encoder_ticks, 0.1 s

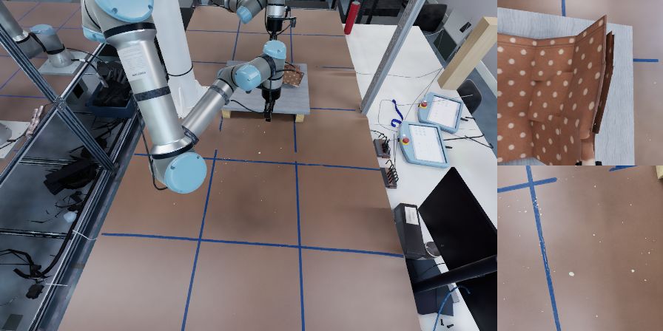R joints 51 -71 120 -106 123 -119, 450 -325 230, 0 1 -100, 19 98 0, 37. L joints -43 -130 -105 -95 -129 -69, 455 57 270, -2 -37 -93, -3 -93 37, 12. Camera 418 -1121 1002, -4 57 -82, 100 7 0
2623,1241,3413,837,3447,690,37,1562,565,849,971,583,1260,12

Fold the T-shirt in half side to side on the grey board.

2623,1241,3413,837,3447,690,37,1540,609,837,900,550,1243,0
